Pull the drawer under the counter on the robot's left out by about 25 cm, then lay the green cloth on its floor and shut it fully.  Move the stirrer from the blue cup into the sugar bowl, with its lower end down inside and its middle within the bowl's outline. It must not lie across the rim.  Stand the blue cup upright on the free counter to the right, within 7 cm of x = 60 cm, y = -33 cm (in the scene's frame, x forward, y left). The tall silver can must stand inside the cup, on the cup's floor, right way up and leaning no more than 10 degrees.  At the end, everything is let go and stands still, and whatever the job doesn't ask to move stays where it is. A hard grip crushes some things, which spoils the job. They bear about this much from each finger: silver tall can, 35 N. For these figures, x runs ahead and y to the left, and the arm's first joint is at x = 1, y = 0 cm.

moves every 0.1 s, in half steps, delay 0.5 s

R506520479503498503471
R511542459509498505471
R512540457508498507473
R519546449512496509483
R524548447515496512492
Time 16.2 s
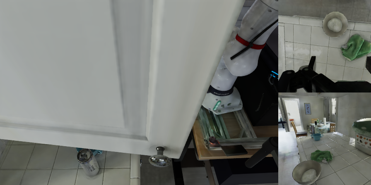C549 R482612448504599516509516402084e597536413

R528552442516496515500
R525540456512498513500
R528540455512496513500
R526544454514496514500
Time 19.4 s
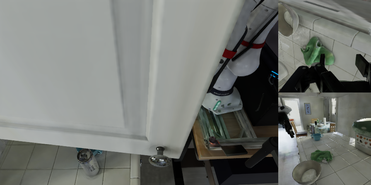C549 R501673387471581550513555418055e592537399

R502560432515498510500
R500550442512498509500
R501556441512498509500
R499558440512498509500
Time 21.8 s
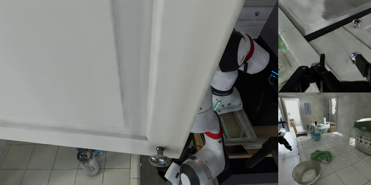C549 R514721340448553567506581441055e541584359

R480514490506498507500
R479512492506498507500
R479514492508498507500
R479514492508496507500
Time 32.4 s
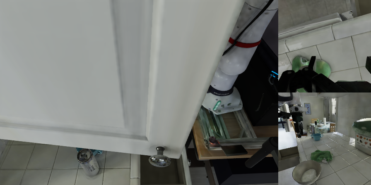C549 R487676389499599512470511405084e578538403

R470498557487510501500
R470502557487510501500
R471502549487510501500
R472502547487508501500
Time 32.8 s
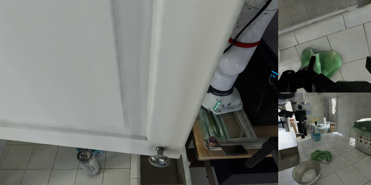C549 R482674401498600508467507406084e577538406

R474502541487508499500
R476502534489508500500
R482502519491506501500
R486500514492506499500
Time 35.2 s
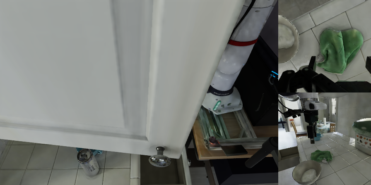C549 R472674425497600495457494410084e570540415

R496602509503494503500
R495608507503496503500
R495600502
R494590498505500504500
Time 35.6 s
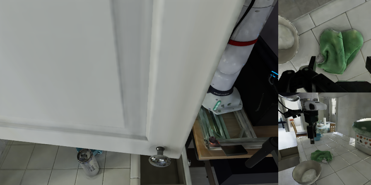C549 R473675424498600494458494410084e569540416

R491574495505502504500
R488562493507502505500
R485556494506502507500
R484554496506502507500
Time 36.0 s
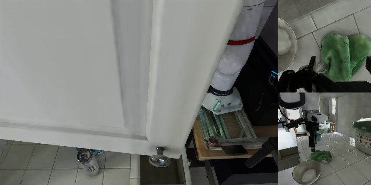C549 R474690426500600492461493408084e560545422

R486550497504502506500
R486548497504502506500
R486536497504500506500
R488524498504500506500
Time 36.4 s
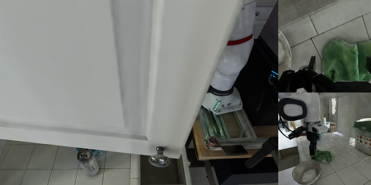C549 R474699425501600493461494408084e553549426

R490518498505500504500
R492516499505502504500
R500512494505502504460
R506508489505502504460
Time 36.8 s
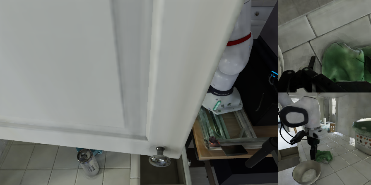C549 R474706425500600493461493408084e549553427

R514504486505502504460
R525502486503502503460
R532500484503502503460
R538496480503500503460
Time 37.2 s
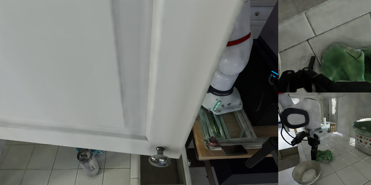C549 R473706425500600493461494408082e548553427

R538496480503500503460
R535498481
R550486470
R568472457
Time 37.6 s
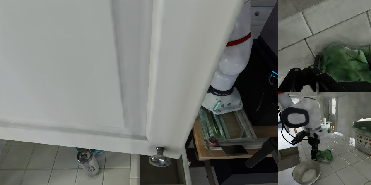C549 R472706424499600493461493408071e548553427

R568470457
R557422468503504503490
R541380483504504506490
R527346497505502504490
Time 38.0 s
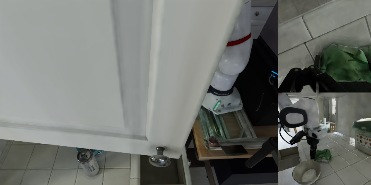C549 R475705423499600493462494408071e550551426

R524328509507500503460
R525350512509500504460
R525380512509500504460
R527428508507500503460
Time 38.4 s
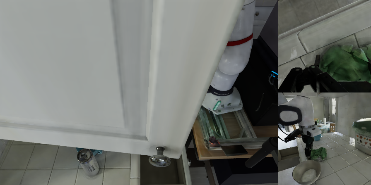C549 R480701417500600492461492408066e555548423

R525466507506500502470
R524490505504500501479
R522500504503500499488
R520500503
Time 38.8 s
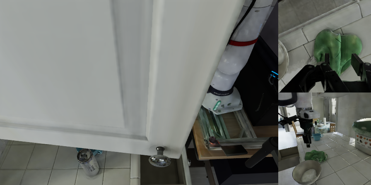C549 R479677417498600493460493408031e571540413

R516498504
R513496505
R509494504
R507494505
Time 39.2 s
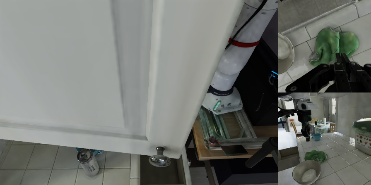C549 R481673417498600494461493408000e576538410

R503496503
hold
hold
hold
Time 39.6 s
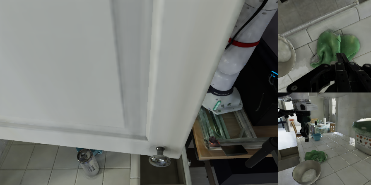C549 R482674417499600494461494408000e577538409

R496502499
R496502499
R496502499
R496502499
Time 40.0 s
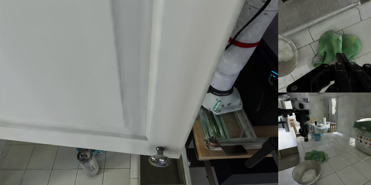C549 R483673418498600495461495408000e579538409

R496502499
R496502499
R496502499
R496502499
R496502499
R496502499
R496502499
R496502499
R489516502499502502540
R479530505499506502540
R471542508499508502540
R468550511500510500540
R466552515503510499540
R466554515503510499540
R471560515503508499540
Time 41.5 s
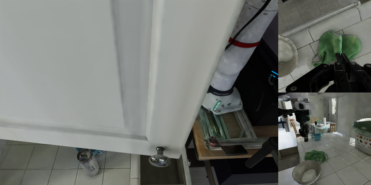C549 R482674417498600495460494408011e577538410

R476564512502506501538
R481568510502504501530
R486572508503502499521
R488568504504502500512
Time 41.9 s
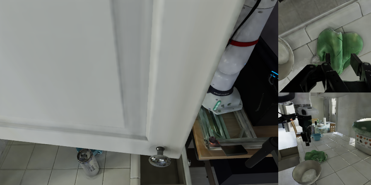C549 R480680418498600494457493410041e571539413

R489564502
R489560500
R489556500
R491552501
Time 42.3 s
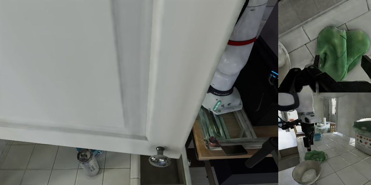C549 R478690419498600493455493411080e562543419

R491548501
R491538501
R490532503
R490530503
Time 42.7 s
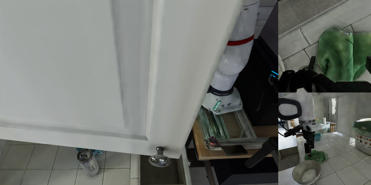C549 R478698419498600494454494411084e556547422

R494530504
R497530503
R499528504
R501526503
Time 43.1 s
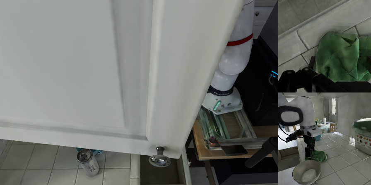C549 R477704419498600494454493411084e551550424

R503526503
R503522503503500499460
R505518504503500499460
R505516504501500496460
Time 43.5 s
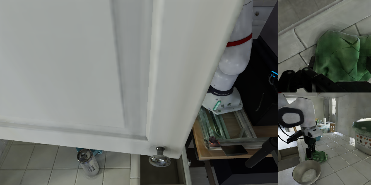C549 R476705419497600494454493411084e550551424

R512516509501502496460
R518520509502502494460
R521520508500502494460
R521520508500502494460
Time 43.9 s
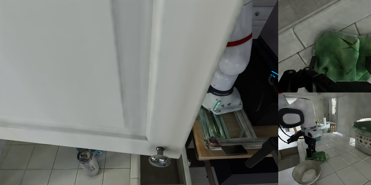C549 R475705419496600494455493411077e550551424

R521518508500502494460
R521518508500502494490
R521520508500502494490
R521520508500502494490
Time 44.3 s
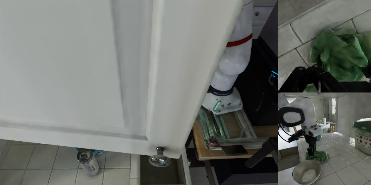C549 R474704419495600495455493411062e550551424

R521520506500502494490
R521520506500502494490
R521520506500502494490
R521520506500502494490
R521520506500502494490
R521520506500502494490
R521520506500502494490
R521520506500502494490
R521520506500502494490
R521520506501502492490
R521520506501502492490
R521520506501502492490
R521520506501502492490
R521520506501502492490
R521520506501502492490
R521520506501502492490
R521520506501502492490
R521520506501502492490
R521520506501502492490
R521520506501502492490
R521520506501502492490
R521520506501502492490
R522520504501502492490
R522520504501502492490
R522520504501502492490
R522520504501502492490
R522520504501502492490
R522520504501502492490
R522520504501502492490
R522522504501502492490
R522522504501502492490
R522522504501502492490
R522522504501502492490
R522522504501502492490
R522522504501502492490
R522522504501502492490
R522522504501502492490
R522522504501502492490
R522522504501502492490
R522516504501502492490
R522510504501502492490
R522504504501502492490
R522500504501502492490
R522494504501502492490
R522490504501502492490
R523488502500500494460
R523490500500500494460
R527490502501500492460
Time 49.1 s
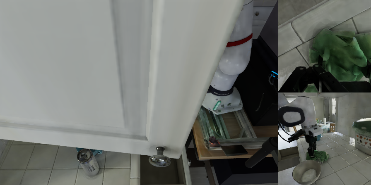C549 R474703419494600495455493411060e550550424

R527488502501500492460
R527488502501498492460
R525488501500498494460
R523488502500498494490
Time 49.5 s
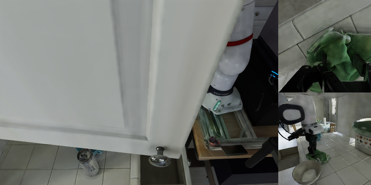C549 R473701419494600495454493411046e552549423

R523490502
R522490504
R520490503
R518490503
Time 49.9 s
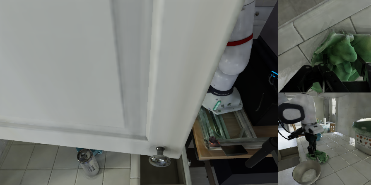C549 R473701419495600495454493412046e552549423

R513490501
R508492501
R504496501
R500498500
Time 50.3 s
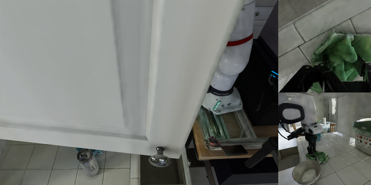C549 R475700419497600494454493411046e553549423

hold
hold
hold
hold
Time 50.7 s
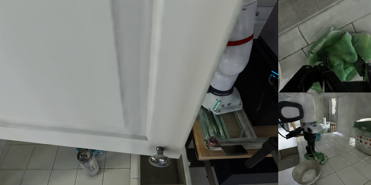C549 R476699420498600495454494411046e554548423

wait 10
R501472498
R503442497
R517404489
R532372484
R554362465507496498490
R577366448510494497490
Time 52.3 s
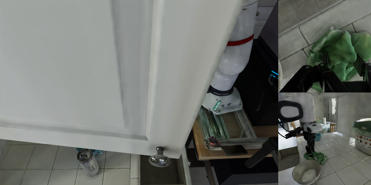C549 R477699419498600495454494411046e555547422

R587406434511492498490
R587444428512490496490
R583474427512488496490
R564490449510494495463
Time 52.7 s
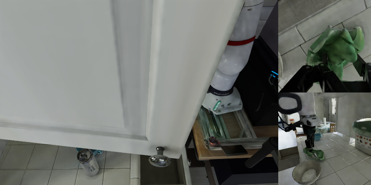C549 R476688416498600492454492412046e563543418

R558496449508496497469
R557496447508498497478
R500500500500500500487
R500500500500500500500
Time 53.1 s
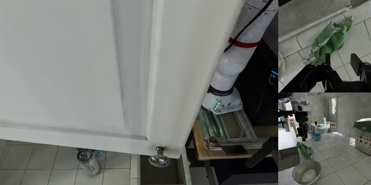C549 R485674405500600495459496409035e579538407

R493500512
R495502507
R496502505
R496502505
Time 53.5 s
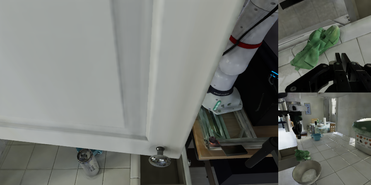C549 R492674396502600498464499407002e584537402

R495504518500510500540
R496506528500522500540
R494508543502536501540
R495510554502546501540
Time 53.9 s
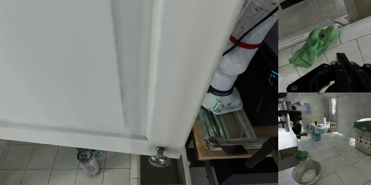C549 R492674396502600498464499407000e585537402

R495512558504552501540
R496514561504554501540
R496518556505556504540
R496522550505556504538
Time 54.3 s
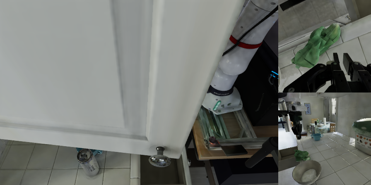C549 R492674399502600497459499409016e584537403

R496534544507554503530
R498540538507550503521
R499538530506538502512
R499538521506532502500
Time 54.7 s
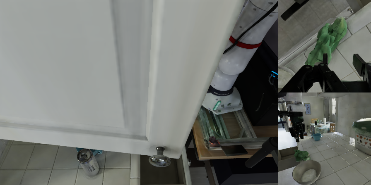C549 R491675408502600496435499424055e583537405

R499534515505528504500
R498530512505526504500
R499528508505524504500
R501524509506520502500
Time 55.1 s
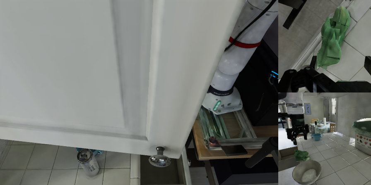C549 R491679413502600497418500442084e580537407

R501524509506518502500
R499524508505518504500
R499522508505516504500
R500516506503510503500
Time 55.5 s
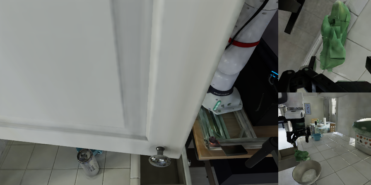C549 R491683414501600497412500453084e576538409

R500512506503506503500
R500508506503504503500
R500506506505504504500
R499504504505504504500
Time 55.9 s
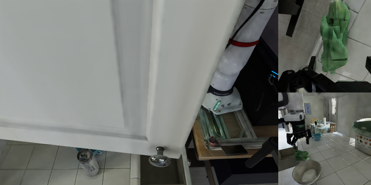C549 R491685415501600498409500460084e574539411

R499504504505504504500
R501504503
R504504501
hold
